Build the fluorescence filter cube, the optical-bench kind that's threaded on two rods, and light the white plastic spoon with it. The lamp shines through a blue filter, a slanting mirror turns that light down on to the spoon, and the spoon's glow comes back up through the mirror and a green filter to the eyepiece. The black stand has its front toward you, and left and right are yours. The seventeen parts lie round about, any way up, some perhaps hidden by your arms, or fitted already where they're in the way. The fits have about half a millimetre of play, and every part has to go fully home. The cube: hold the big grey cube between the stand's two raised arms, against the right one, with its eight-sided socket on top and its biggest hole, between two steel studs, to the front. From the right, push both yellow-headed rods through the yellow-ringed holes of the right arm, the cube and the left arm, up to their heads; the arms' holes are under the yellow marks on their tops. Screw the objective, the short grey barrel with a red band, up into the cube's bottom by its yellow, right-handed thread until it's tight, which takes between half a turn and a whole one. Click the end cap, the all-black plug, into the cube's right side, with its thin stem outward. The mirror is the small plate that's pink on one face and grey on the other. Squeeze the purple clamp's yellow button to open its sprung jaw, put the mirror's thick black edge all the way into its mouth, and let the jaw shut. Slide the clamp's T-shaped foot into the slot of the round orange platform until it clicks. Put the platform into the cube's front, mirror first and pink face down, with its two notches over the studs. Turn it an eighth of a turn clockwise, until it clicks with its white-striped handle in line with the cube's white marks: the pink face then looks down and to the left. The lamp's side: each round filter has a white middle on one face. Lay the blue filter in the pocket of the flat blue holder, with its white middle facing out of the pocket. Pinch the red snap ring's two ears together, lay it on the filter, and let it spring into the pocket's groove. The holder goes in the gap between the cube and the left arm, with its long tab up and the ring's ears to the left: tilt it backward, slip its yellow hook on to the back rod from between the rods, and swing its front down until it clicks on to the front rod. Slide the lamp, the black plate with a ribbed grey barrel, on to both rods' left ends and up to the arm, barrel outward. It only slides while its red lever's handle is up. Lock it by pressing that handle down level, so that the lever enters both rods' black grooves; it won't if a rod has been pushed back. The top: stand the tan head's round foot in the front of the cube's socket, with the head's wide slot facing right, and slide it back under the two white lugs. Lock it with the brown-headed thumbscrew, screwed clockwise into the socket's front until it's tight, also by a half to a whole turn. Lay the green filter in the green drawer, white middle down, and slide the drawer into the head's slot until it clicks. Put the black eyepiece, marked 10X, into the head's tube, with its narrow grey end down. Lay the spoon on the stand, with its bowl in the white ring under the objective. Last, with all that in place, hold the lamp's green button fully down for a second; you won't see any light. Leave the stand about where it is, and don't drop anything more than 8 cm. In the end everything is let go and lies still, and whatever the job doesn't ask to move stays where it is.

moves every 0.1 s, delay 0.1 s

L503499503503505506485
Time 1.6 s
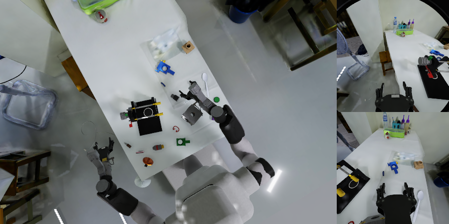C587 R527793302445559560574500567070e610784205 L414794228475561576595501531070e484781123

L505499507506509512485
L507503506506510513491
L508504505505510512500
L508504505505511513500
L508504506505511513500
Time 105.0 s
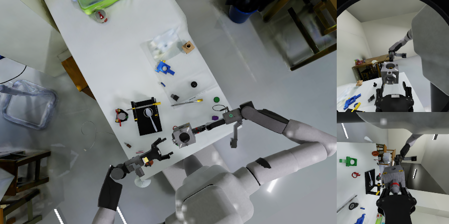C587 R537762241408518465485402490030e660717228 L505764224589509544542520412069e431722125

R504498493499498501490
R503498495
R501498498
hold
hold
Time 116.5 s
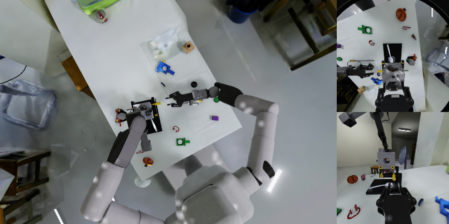C587 R501798281402499480480501598028e615744264 L472768267495597524402500480056e444688180

L499499502
L499499502
L499498502
L499498502
L499498502
L499498502
L499498502
L499499502
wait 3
R489500498
R480500496
R478498495
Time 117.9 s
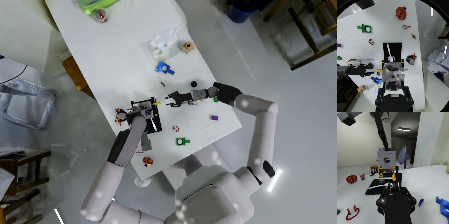C587 R499798281402500480480501598028e613744264 L472768267494597524402499479056e444688180

R483498497
R488498499501500499500
R490499499
R490498499
R491499498
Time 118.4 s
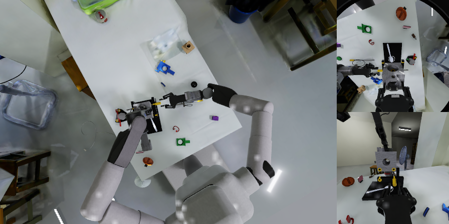C587 R492798279402500480480500598028e609745265 L472768267494597524402499479056e444688180

R492499499
R492499500
R492499500
R494499500
R497499501500500500472
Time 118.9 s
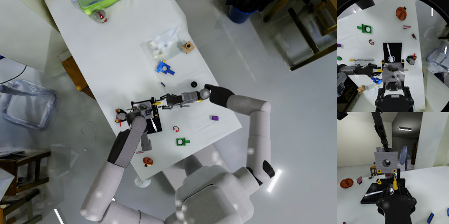C587 R488798278402500479479500598028e607746265 L472768267494597524402499479056e444688180

R499499502500500500472
R499499501500500500484
R499499500500500500487
R499499500500500500487
R499499500500500500487
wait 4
R503500501
R506500501
R508500502
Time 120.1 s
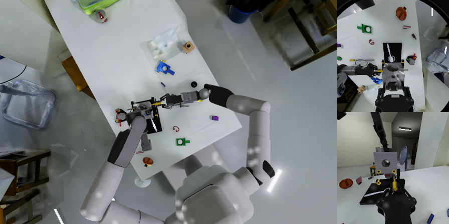C587 R488798278402500479480500598015e607746265 L472768267494597524402499479056e444688180

R509500502
R509500502
R509500502
R509500502
R509500502
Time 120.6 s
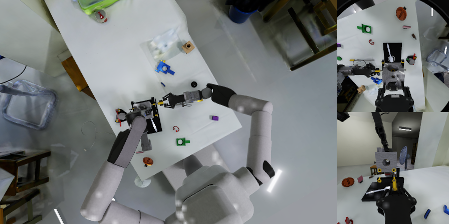C587 R492798279402501479479500598015e609745265 L472768267494597524402499479056e444688180

R509500502
R508500502
R509500502
R509500502
R509500502
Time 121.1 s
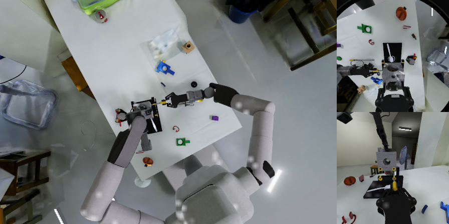C587 R495798280402501479479500598015e611744265 L472768267494597524402499479056e444688180

R508500502
R509500502
R508500502
R508500502
R509500502
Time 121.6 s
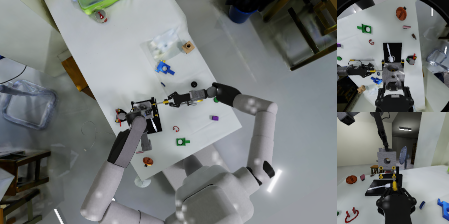C587 R499798281402501479479500598015e613744265 L472768267494597524402499479056e444688180

R509500502
R509500502
R508500502
R509500502
R509500502
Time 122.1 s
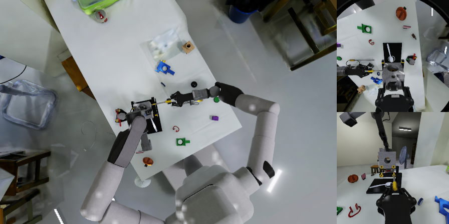C587 R502798281402501479479500598015e615743264 L472768267494597524402499479056e444688180

R509500502
R508500502
R508500502
R509500502
R509500502
